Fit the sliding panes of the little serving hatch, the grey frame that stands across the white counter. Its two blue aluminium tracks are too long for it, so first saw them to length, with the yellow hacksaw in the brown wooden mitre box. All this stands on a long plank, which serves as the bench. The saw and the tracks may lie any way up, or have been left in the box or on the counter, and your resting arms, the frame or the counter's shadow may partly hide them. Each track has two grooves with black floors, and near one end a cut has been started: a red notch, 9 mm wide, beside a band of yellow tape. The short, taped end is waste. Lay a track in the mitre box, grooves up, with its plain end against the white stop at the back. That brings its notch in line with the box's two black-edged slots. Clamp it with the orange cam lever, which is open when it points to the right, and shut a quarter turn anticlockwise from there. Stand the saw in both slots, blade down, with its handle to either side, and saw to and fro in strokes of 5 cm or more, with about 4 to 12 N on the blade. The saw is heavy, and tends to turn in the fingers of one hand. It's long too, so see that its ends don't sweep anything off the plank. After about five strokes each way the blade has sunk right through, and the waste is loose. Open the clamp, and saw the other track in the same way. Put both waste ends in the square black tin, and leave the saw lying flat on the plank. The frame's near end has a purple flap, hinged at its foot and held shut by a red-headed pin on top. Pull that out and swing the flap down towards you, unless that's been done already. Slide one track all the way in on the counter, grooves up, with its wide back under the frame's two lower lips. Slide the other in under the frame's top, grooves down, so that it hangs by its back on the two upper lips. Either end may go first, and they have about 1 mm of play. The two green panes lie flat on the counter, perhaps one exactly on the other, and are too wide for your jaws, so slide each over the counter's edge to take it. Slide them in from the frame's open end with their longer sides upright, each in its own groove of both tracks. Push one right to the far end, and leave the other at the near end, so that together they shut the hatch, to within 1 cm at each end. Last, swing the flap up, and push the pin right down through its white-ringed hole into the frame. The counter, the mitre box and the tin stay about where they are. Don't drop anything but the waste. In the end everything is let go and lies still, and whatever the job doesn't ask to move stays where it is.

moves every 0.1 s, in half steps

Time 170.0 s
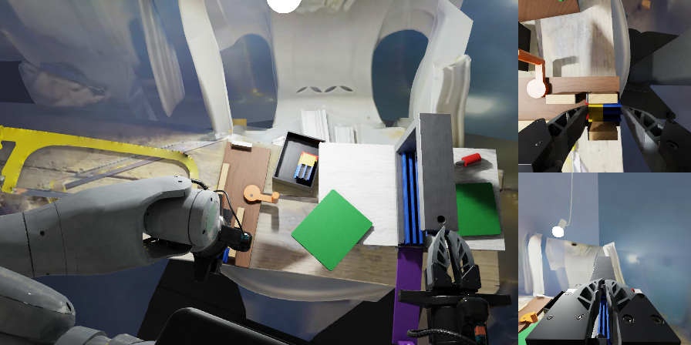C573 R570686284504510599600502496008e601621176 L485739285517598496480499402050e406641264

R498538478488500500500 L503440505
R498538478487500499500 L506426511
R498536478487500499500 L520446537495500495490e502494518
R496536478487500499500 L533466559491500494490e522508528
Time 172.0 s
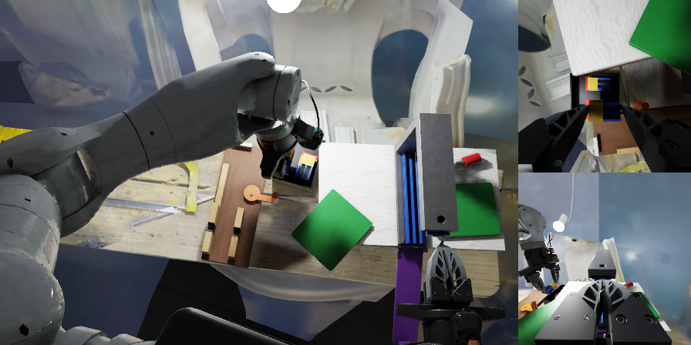C573 R570693280504510599600500496000e599624174 L514731326518598493471498404050e439644289

R493544477490500500500e485510487 L515504511502502502490
R497544474487500499500 L513502512
R495542476487500499500 L514502509502502500490
R495542476488500500500 L512502508504502499490
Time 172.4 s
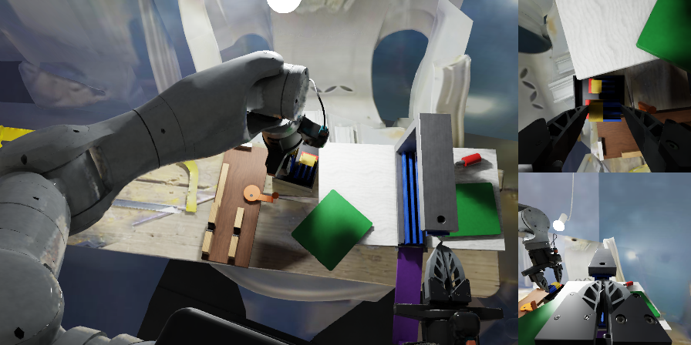C573 R571694280504510599600500496000e597626173 L516732327517598494470499405050e442644290

R493542477488500500500 L512502510
R493542477487498499500 L510502508
R493540477487498499500 L507500507
R493538477488500500500 L505498503
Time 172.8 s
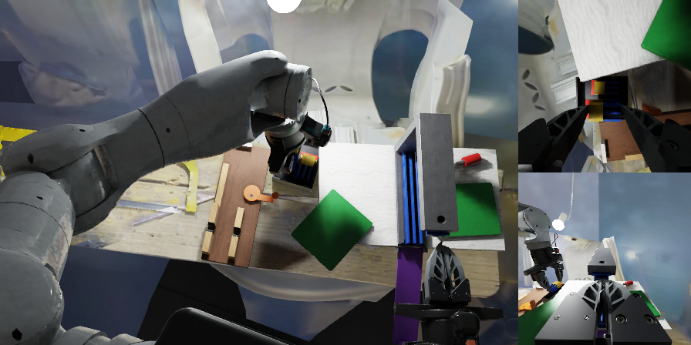C573 R571694280504510599600500496000e597626173 L517732328517598495470500405050e443644290

R493538475488500500500 L505498503
R491538475488498500500 L505498503
R493538475488498500500 L504498501
R493538477487500499500 L504498501
R495538476487500499500 L504498501
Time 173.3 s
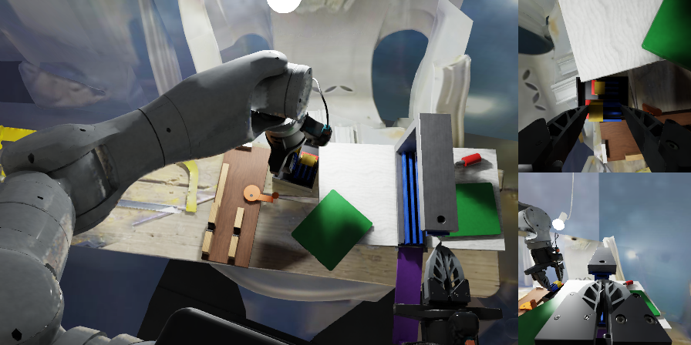C573 R571695280504511599600500496000e597626173 L518732328517598495470500405050e444644290

R493536477490500500500 L504498501
R493536477490498500500 L504498501
R493536477488498500500 L504498501
R493536477488500500500
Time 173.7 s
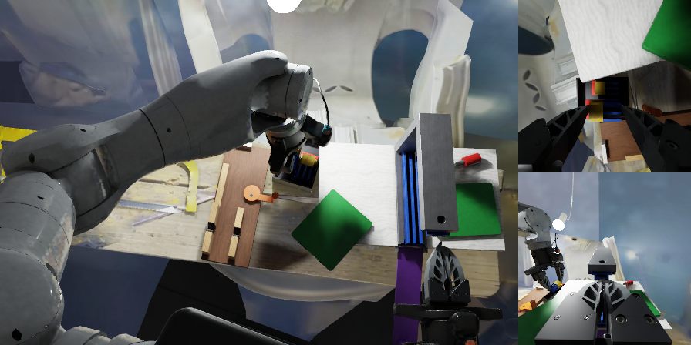C573 R571695279504510599600500496000e597626173 L518732328517598495470500405050e444644290

R493536477487500499500
R491536477487500499500
R491536477488498500500
R500500500500500500500
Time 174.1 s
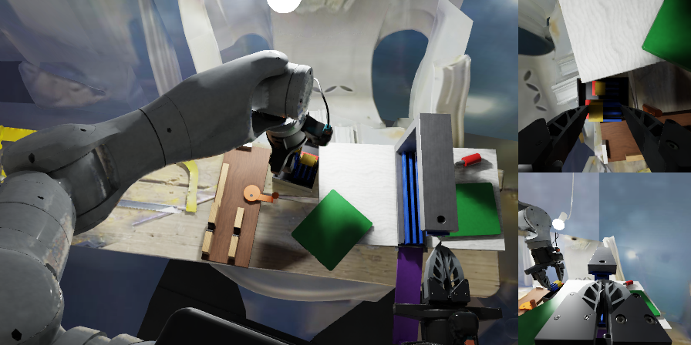C573 R571694280504509599600500496000e597626173 L518732329517598495470500405050e444644290

R500500500
R498518490494500499500
R494534481490498500500
R494534481490498500500
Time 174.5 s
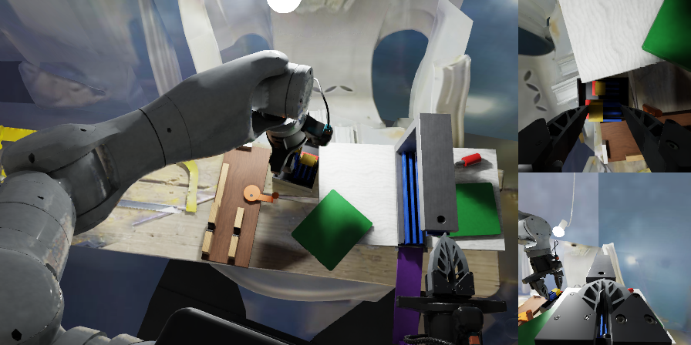C573 R571690282504505600600500496000e597626174 L518732329517598495469500405050e444644290

R496536480487500499500
R496538478487500499500
R496536478488500500500
R494536479488500500500
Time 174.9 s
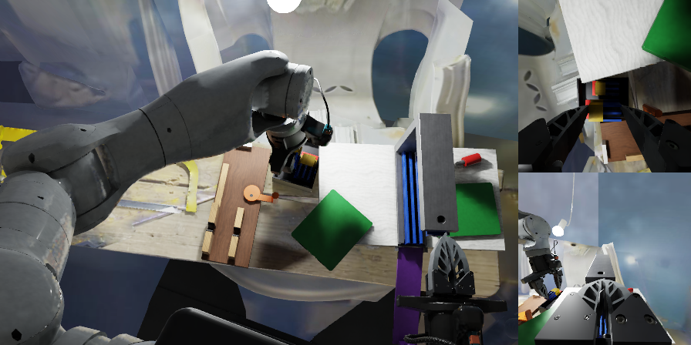C573 R571690282505505600600500495000e597626174 L518732329517598495469500405050e444644290

R494536469488498500514
R492534461488498500509
R489536457487500499506
R489536466487500499500
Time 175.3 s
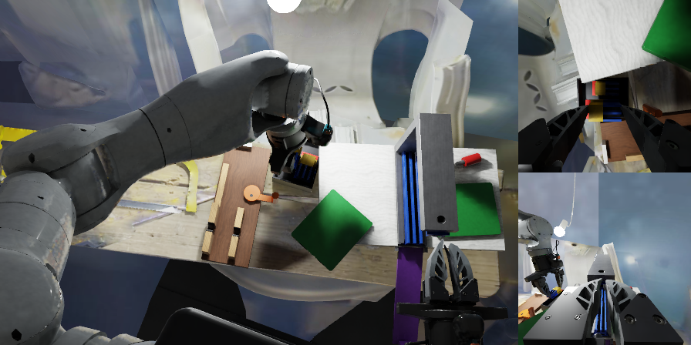C573 R571690280505506600600500495010e597625173 L518732329517598495469500405050e444644290

R492536469488500500507
R494534469490500500507
R493536465490498500500
R493536465487498499500
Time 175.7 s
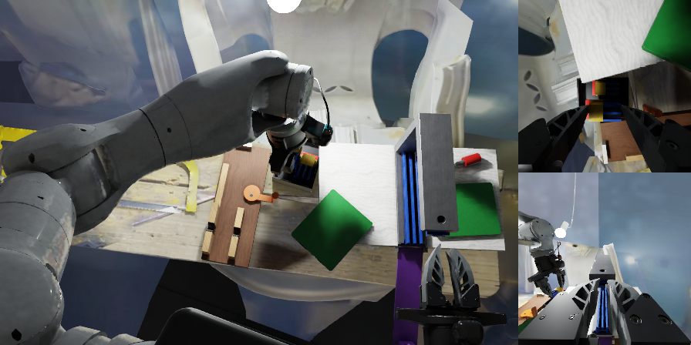C573 R571690278505505600600500495015e597625172 L518732329517598495469500405050e444644290

R493538465487500499500
R494536469488500500500e491498486
R495536475488500500500
R497536476487500499500
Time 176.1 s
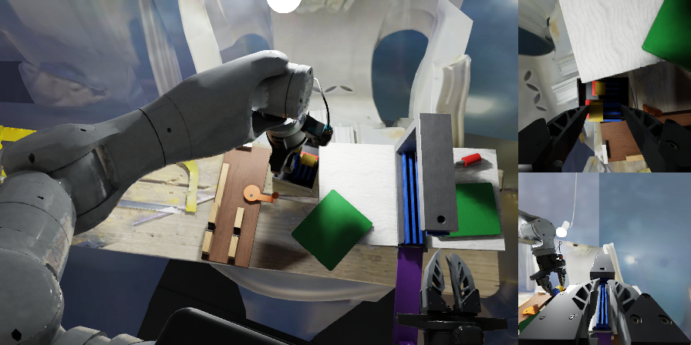C573 R571690276504505600600500496015e597624171 L518732329517598495469500405050e444644290

R493536477487500499500
R493536477488500500500
R494534479488500500500
R494534479488500500500
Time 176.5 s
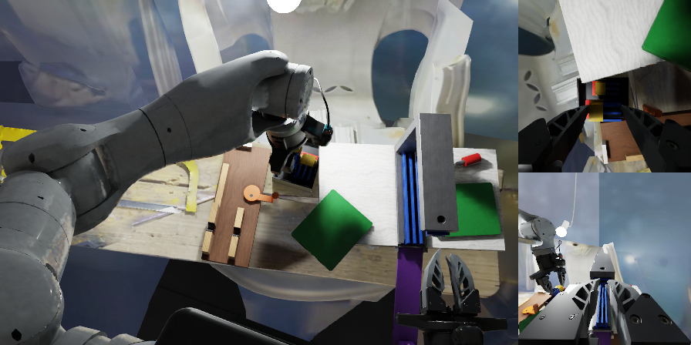C573 R570690276505505600600500495015e597624171 L518732329517598495469500405050e444644290

R493534477488500500500
R495536476488500500500
R495536476490500500500
R496536478489498498500
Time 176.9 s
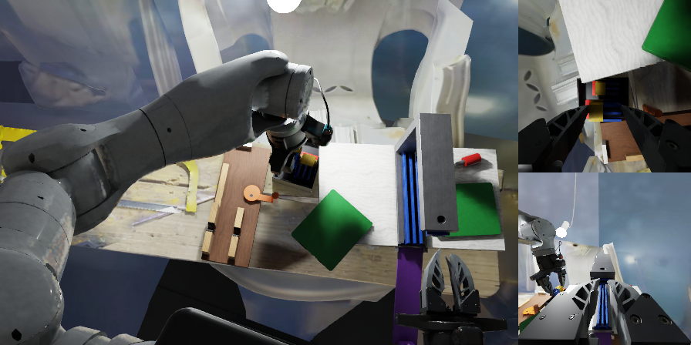C573 R570690276505505600600500495015e596624171 L518732329517598495469500405050e444644290

R494536479487498499500
R494534479487500499500
R496534478488500500500
R500500500500500500500
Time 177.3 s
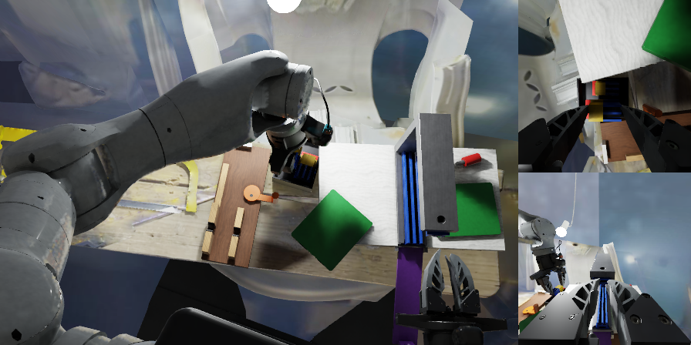C573 R571689277505504600600500495016e597624171 L518732329517598495469500405050e444644290

hold
R498518492494500499500
R496532482490500500500
R496534480490500500500
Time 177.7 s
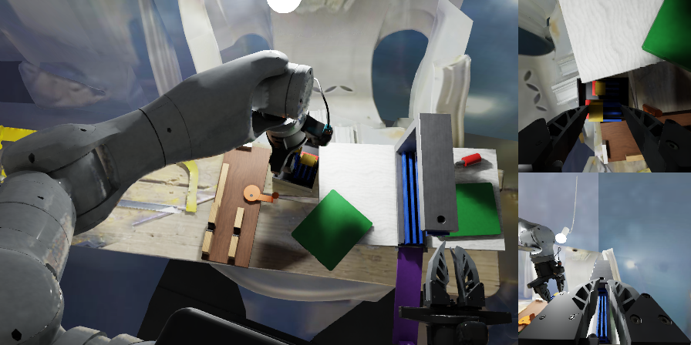C573 R571686278505500600600501495016e597624171 L518732329517598495469500405050e444644290

R496534480488500500500
R496534480487500499500
R494534481487500499500
R494536481490500500500
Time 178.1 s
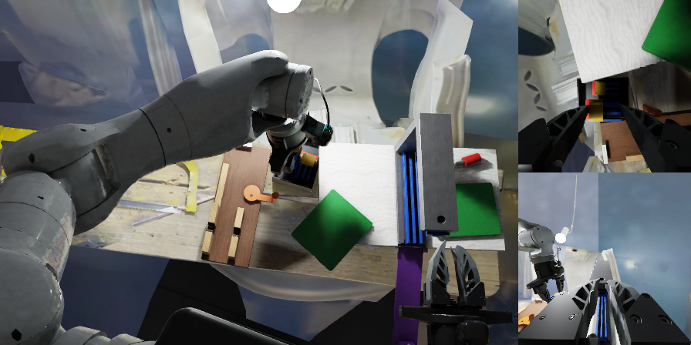C573 R571686279505501600600501495016e597624171 L518732329517598495469500405050e444644290

R494536481490500500500
R494536481487498499500
R494536481487498499500
R496534480488500500500
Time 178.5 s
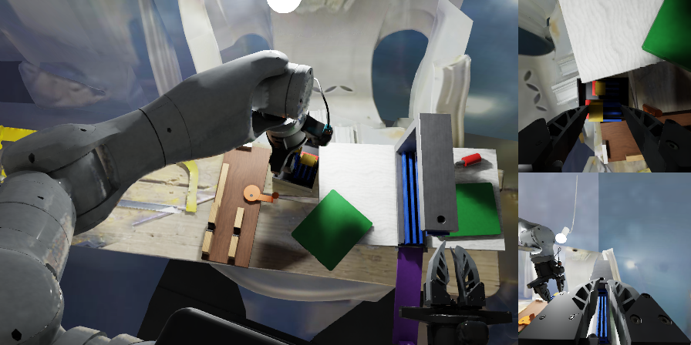C573 R571686279505501600600501495016e597624171 L518732329517598495469500405050e444644290

R496536480490500500500
R494536481490500500500
R494536481487500499500
R494536481487500499500
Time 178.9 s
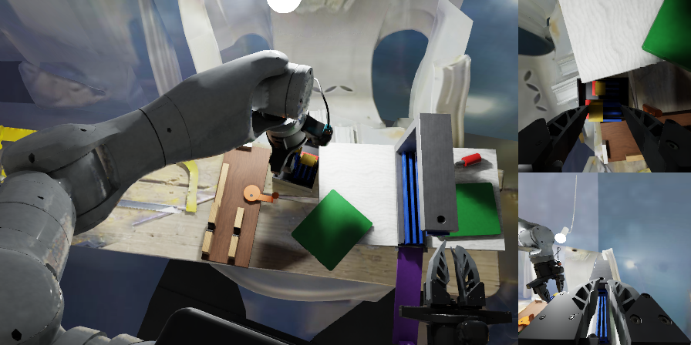C573 R571686279505501600600501495016e597624171 L518732329517598495469500405050e444644290

R494534479490500500500
R496534478490498500500
R496536478487500499500
R496538478487500499500
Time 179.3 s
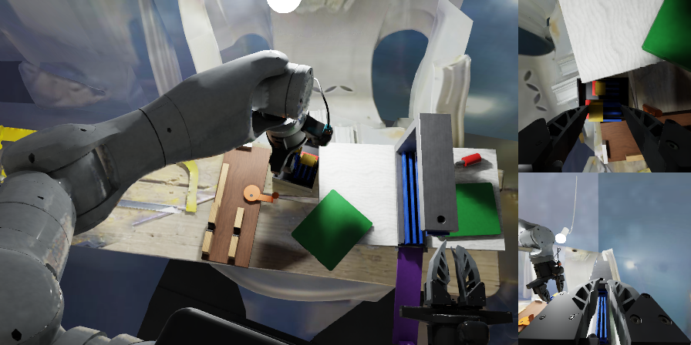C573 R571686279505500600600500495016e597624171 L518732329517598495469500405050e444644290

R494536481488500500500
R494536481488500500500
R494536479488500500500 L500514500500498500490
R494536479488498500500 L500528500498494502490
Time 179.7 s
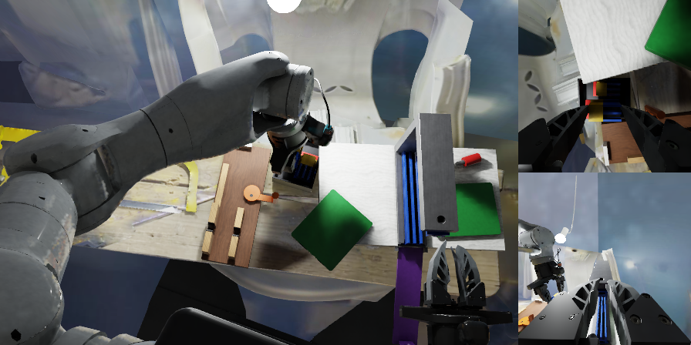C573 R571686279505501600600501495016e597624171 L518734329517598495470501405050e445645290

R494536481487498499500 L498536498
R494536481489500498500 L498534498
R494534481490500500500 L496532499
R496536480488500500500 L496532499
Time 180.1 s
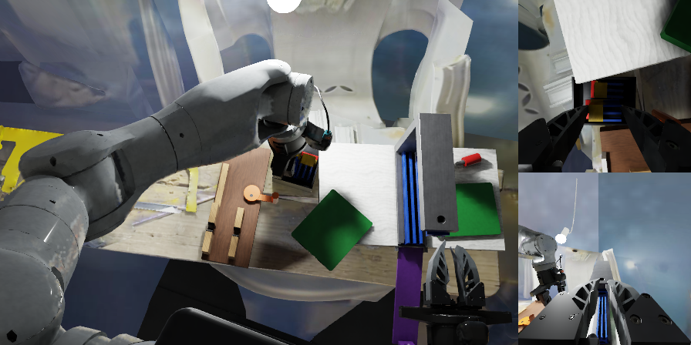C573 R571686279505500600600501495016e597624171 L518740329516599495471500404050e448646289

R496536480488500500500 L498520498
R494536481487500499500 L497508496
R494534481487500499500 L500502498500500500514
R494534479490500500500 L500502498500500500511
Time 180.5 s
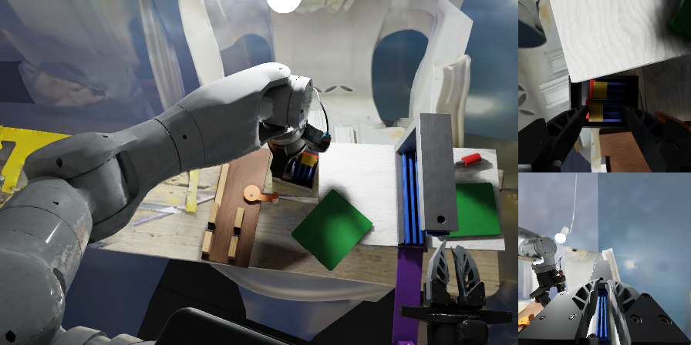C573 R571686279505501600600501495016e597624171 L518742329516599495471500404055e449646289

R494534479490498500500 L500502498500500500509
R496538478487500499500
R496538480487500499500
R494536481488500500500
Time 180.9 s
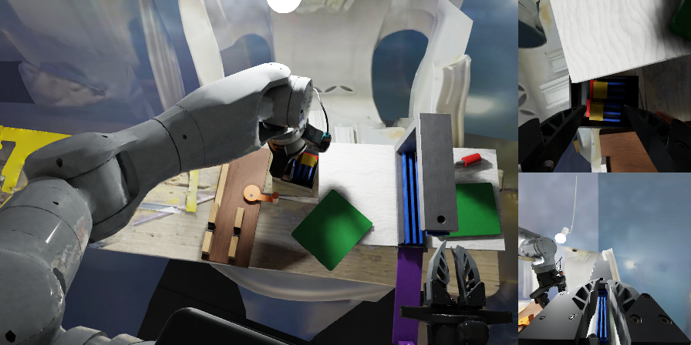C573 R571686279505501600600501495016e597624171 L518742329516599495471500404060e448646289

R494536479488500500500 L488464500
R494536479488498500500 L476424505
R494536479490498500500 L465424507498498488500
R494536481489500498500 L461440500497496476500
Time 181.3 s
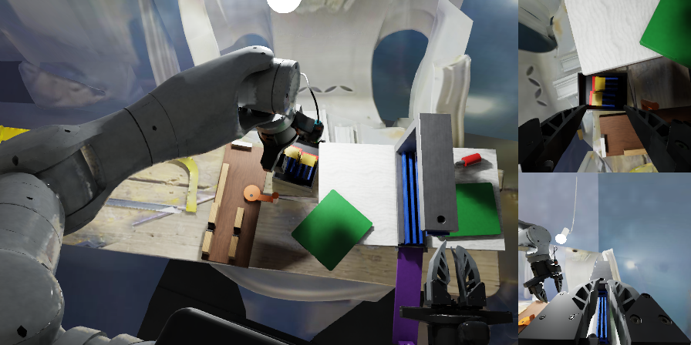C573 R571686279505500600600501495016e597624171 L514730329522597494472500404060e437644289

R494536481487500499500 L449460490495492475500
R496536480488500500500 L452468485492492471500
R496534480488500500500 L450470486492492471500
R494536479488500500500 L447472489492492473500
